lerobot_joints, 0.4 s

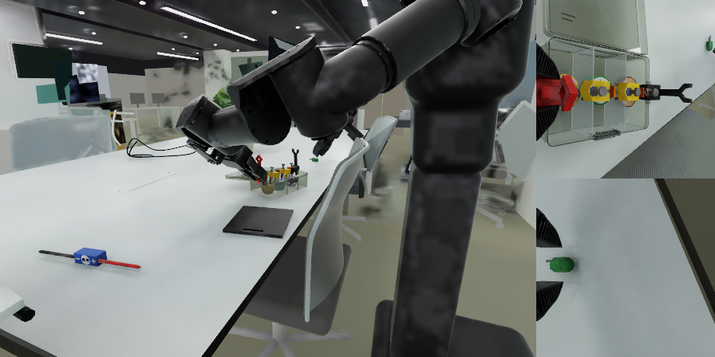R joints -36 -93 64 -120 61 -11 46, 388 -445 41, 47 -19 -86, 38 93 0, 32. L joints -56 41 -68 -77 23 1 -73, 442 69 62, -26 -72 -65, -94 34 0, 24. Camera 89 833 297, 38 -89 -28, -92 -39 -1
{"right_j1.pos": -36.2, "right_j2.pos": -92.6, "right_j3.pos": 64.4, "right_j4.pos": -119.6, "right_j5.pos": 60.8, "right_j6.pos": -10.9, "right_j7.pos": 46.4, "right_grip.pos": 34, "left_j1.pos": -56.0, "left_j2.pos": 40.8, "left_j3.pos": -67.7, "left_j4.pos": -77.4, "left_j5.pos": 23.3, "left_j6.pos": 0.9, "left_j7.pos": -72.5, "left_grip.pos": 25}

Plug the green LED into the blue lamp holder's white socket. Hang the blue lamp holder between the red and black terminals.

{"right_j1.pos": -36.2, "right_j2.pos": -92.6, "right_j3.pos": 64.4, "right_j4.pos": -119.6, "right_j5.pos": 60.8, "right_j6.pos": -10.9, "right_j7.pos": 46.4, "right_grip.pos": 35, "left_j1.pos": -55.6, "left_j2.pos": 40.4, "left_j3.pos": -67.8, "left_j4.pos": -76.7, "left_j5.pos": 23.1, "left_j6.pos": 0.1, "left_j7.pos": -72.4, "left_grip.pos": 13}
